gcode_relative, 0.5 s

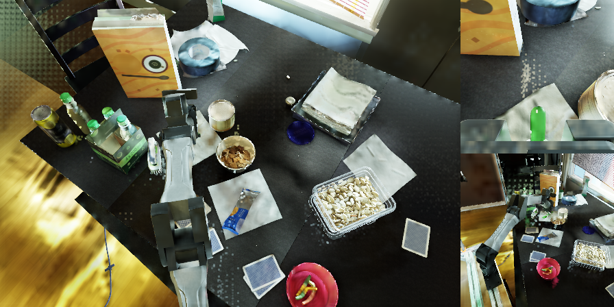R 599 300 28, 70 27 -66, 36 -93 0, 15. Camera 148 1 805, 46 17 -87, 31 -95 -1

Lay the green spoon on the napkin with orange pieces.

G91 G1 X-0.5 Y0.2 Z-0.6 A0.0 B0.0 C0.0 S10.8
